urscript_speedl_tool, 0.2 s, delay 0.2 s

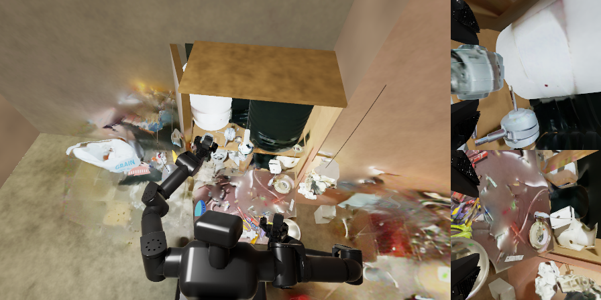R 289 1363 437, 19 67 72, 97 -1 -25, 82. L -108 1219 910, 13 41 90, 92 29 -26, 76. Camera 1547, 0 83 56, 100 -1 0

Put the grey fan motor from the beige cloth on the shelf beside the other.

speedl(in_tool([0.000, 0.000, 0.000, 0.00, 0.00, 0.00]), a=5) # right
rq_move(0) # right
speedl(in_tool([-0.003, -0.004, 0.051, 0.00, -0.01, 0.01]), a=5) # left
rq_move(147) # left
